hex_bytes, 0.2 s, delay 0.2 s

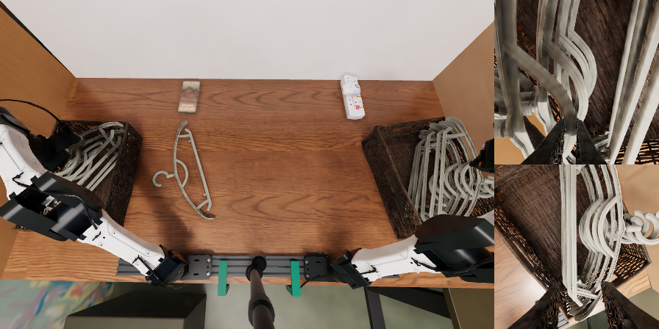R 573 500 187, 24 95 19, 93 -17 -33, 31. L -588 643 258, -21 97 9, 82 23 -53, 11. Camera 791, -1 93 36, 100 1 0

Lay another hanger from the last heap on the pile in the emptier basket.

800800800800800800A32800800800800800800FFF
